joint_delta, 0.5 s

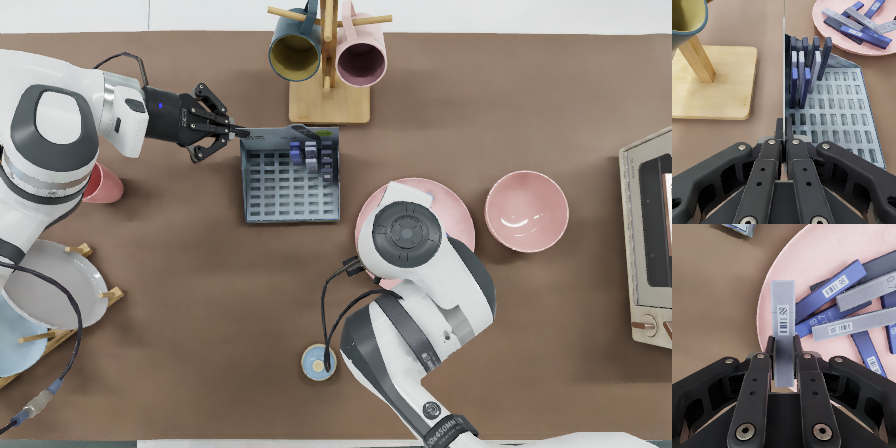R joints 35 11 -2 -116 0 126 12, 474 -77 75, -1 0 -100, 40 -92 0, 17. L joints -1 29 -12 -91 -52 117 108, 683 157 131, 1 -77 -63, -100 -1 0, 3. Camera 439 -1 854, 12 0 -99, -1 -100 0

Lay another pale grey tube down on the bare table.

R549526522553496474735483 L500504503504508494496497
